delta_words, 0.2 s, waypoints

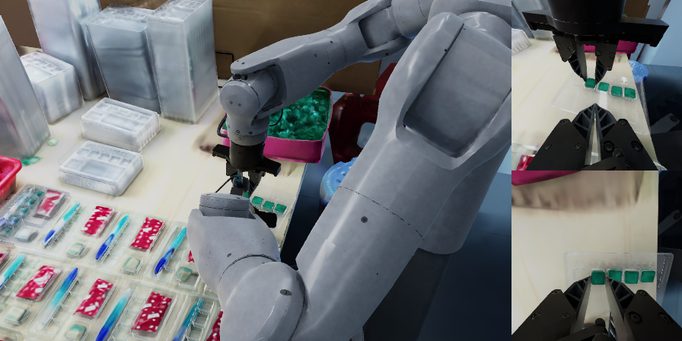R -9 735 795, -1 100 -1, 91 0 -42, 18. L -10 739 731, 11 64 76, 99 0 -14, 0. Camera 759, 1 65 76, 100 -2 0

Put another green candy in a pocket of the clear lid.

R away 1 tipaway 0 open 13 L right 0 tipaway 0 open 1
